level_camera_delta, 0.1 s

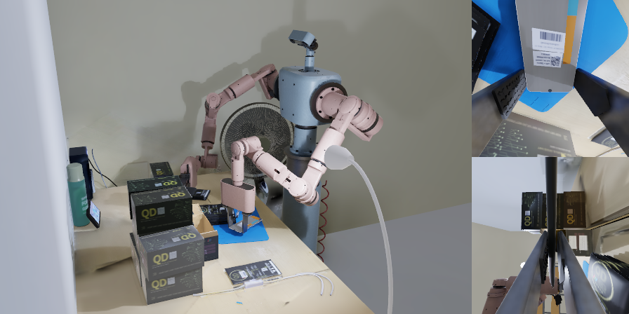R -228 746 1665, -14 0 -99, 0 100 0, 10. L 7 849 1528, 0 100 0, 77 0 -64, 63. Camera 890, 0 34 94, 100 0 0

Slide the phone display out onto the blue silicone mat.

R499503500501501500490 L501518498499501500494
